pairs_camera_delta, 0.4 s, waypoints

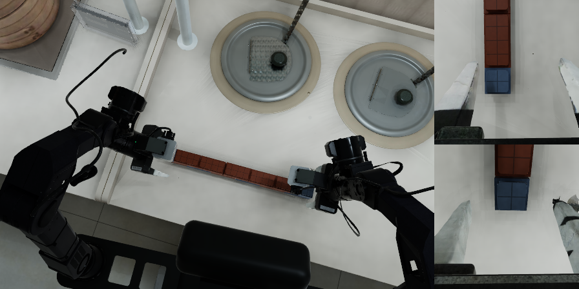R 231 108 909, -26 15 95, 25 -94 22, 70. L -114 35 896, 62 33 71, -26 94 -21, 70. Camera 967, 0 -22 -97

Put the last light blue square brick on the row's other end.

R: position x=+42 y=-9 z=-28 rotation rx=-0.1 ry=+0.1 rz=+0.4 grip=+1 | L: position x=+0 y=+0 z=+0 rotation rx=+0.0 ry=+0.1 rz=+0.0 grip=-1
